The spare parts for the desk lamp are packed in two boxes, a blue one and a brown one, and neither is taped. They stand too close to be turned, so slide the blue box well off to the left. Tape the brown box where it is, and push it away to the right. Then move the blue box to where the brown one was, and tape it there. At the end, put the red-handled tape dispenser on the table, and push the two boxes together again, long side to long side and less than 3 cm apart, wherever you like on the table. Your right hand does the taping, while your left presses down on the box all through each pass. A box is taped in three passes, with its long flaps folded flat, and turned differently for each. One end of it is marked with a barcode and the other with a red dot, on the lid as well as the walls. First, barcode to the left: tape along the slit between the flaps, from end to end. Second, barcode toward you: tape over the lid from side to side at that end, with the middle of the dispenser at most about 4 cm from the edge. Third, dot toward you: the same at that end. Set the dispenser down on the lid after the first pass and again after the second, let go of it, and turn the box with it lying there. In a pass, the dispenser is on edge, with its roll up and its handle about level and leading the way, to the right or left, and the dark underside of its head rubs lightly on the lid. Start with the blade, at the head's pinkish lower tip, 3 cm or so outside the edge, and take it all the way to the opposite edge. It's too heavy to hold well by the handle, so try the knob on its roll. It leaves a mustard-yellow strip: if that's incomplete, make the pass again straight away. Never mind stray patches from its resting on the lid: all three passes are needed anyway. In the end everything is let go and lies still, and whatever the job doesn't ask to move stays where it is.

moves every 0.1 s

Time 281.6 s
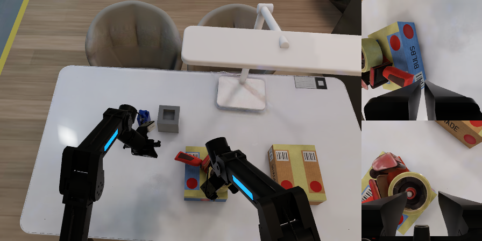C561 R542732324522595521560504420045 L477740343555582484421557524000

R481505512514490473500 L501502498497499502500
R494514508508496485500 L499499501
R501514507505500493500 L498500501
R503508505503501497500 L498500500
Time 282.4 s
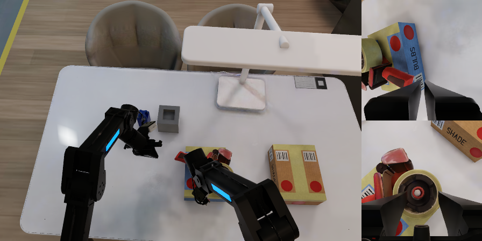C561 R536737326539585535568500426045 L478740343554582482420556522000

R503499503
R502499502
hold
hold
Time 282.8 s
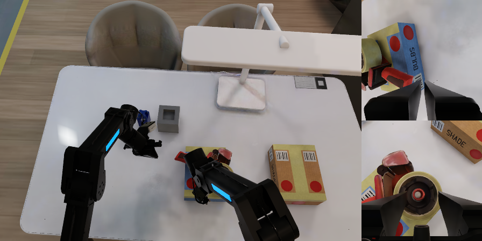C561 R537737327540585536567500426045 L478740343554583482420556522000

hold
hold
R499506501
R499511502
R498517503
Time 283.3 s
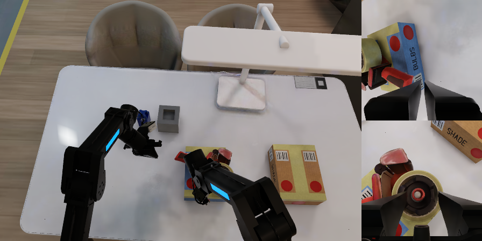C561 R537740327540584535567499426045 L478740343554583482420556522000

R498521504501501500500
R498518503
R499512503
R499505503
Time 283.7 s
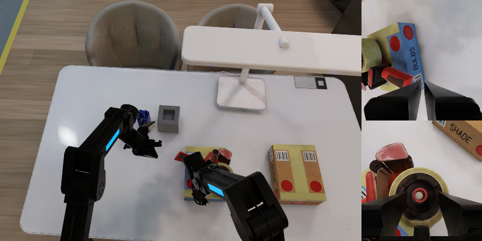C561 R537745328541583537567499426045 L478740343554583482420556522000

R498504500
R498504498498500502460
R498504498498500502460
R498504498498500502469
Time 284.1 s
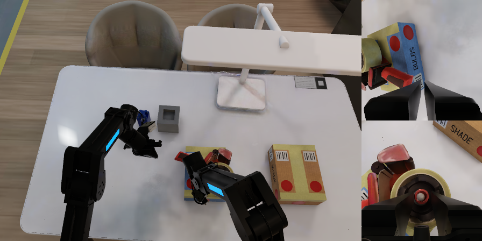C561 R537745329542583537567500426023 L478740343554583482420556522000

R497504498499500502478
R497504498499500502478
R498504498499500502478
R498492497
R498480497
R497456497
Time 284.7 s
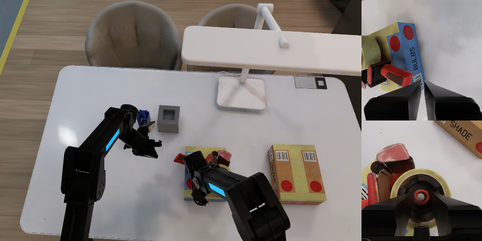C561 R536743326538587532568498426023 L478740343554583482420556522000

R498434501502502498490
R497433508509512499490
R496446509513522501490
R499466504513533502490
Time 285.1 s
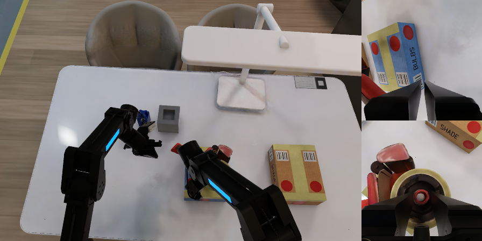C561 R532727325538588527555502416023 L478740343554583482420556522000

R501476503514539502490
R501482504516542502490
R500482504518543502490
R498482504520543501490
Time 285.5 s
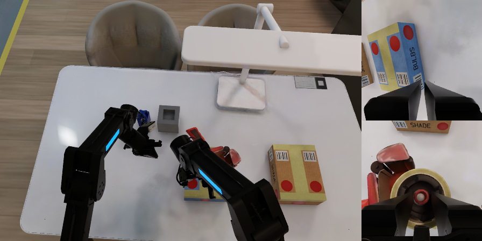C561 R529725323544589515505515401023 L478740343554583482420556522000

R497483504520542500490
R496484502521541500490
R496484502522541499490
R495484503524540499490
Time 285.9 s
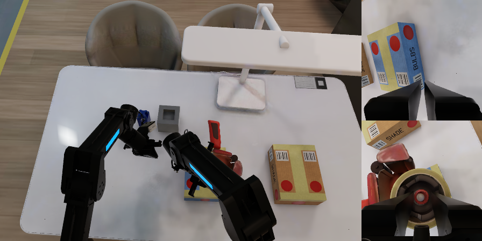C561 R525724321546589507455530416023 L478740343554583482420556522000

R495484504526539500490
R495484504527537502490
R494484504528536503490
R493483505530534506490
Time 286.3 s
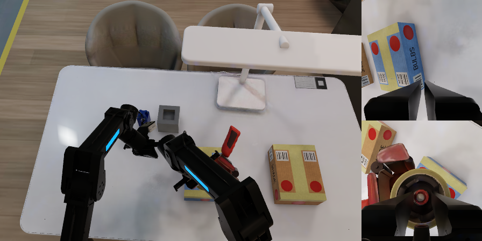C561 R520724319542591507420541456023 L478740343554583482420556522000

R492481506532533508490
R491481508533531512490
R491482509534529514490
R490482511535525518490
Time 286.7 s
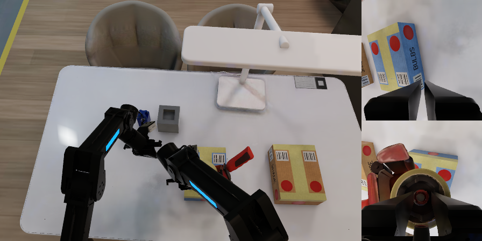C561 R515723316528594521404529501023 L478740343554583482420556522000

R489482512536522521490
R488481514536518525490
R486480517537515528490
R485478518537510530490
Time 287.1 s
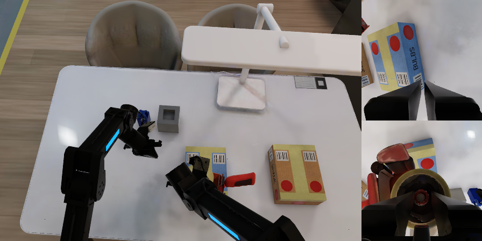C561 R511724313503589546403491525023 L478740343554583482420556522000

R485476519537507532490
R484474521537503532490 L510504499
R483472522538501532490 L520508499
R482473522532501525490 L541517499
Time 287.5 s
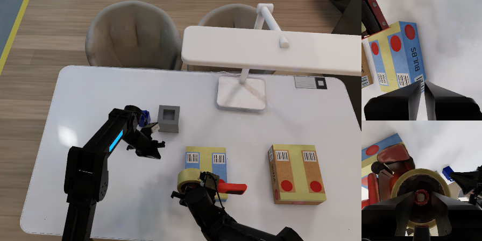C561 R506727312474569568415451517023 L482742343553583482420556521000

R480474521526502518490 L555522499
R482481518520503511490 L559524499
R485488515515504507490 L556523500
R492488515513506504490 L545519502
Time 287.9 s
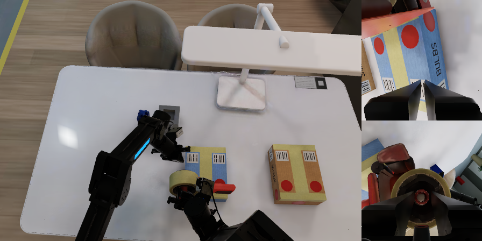C561 R500731311465560572420441510023 L503752343553582481421556522000

R496485517512507503490 L536516501
R498477519513507503490 L524510501
R499475518512506503490 L516507500
R500475516511505503490 L507504500
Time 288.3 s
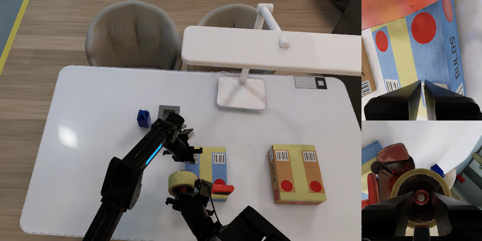C561 R499732312467559574420441510023 L512755344554583482420556522000

R500476516511505503490 L503502500
R500476516511505503490
R500475516511505503490
R500478514509504503490
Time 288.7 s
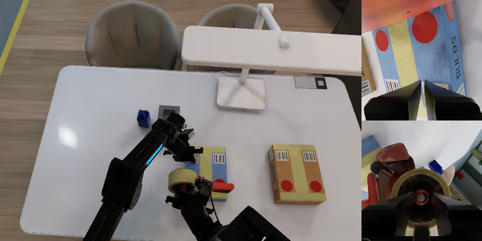C561 R499729314468555577421439510023 L512755344553583482420556521000

R500484510507503502490
R500491506504501501490
R500496502
hold
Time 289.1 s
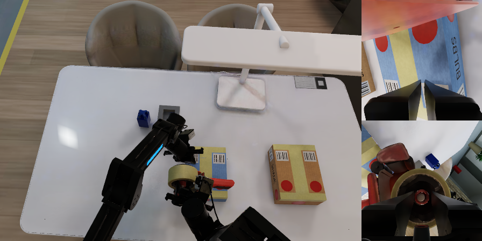C561 R499726316468551580422438508023 L513756344553583482420556521000

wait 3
R499503500 L500502500
R498506500501501500490 L500504500
R497512500502501500490 L500508499
R496517500503501500490 L501512499
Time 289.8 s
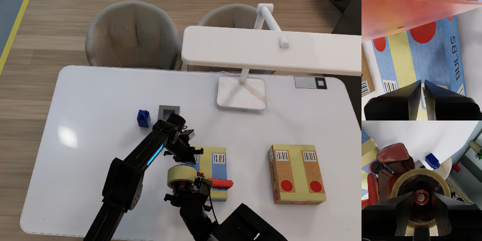C561 R498729316469549581422438507023 L513757344553583482420556522000

R497516500 L501511499
R498513500 L500507499
R499508501 L500504500
R500506500 L500504500
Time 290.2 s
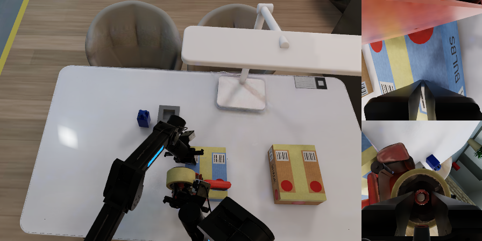C561 R497733316469547583422437506023 L513759344554582482420556522000

R504504499 L499504499
R508504498 L499503499
R517504497 L499503499
R523503496 L499504499
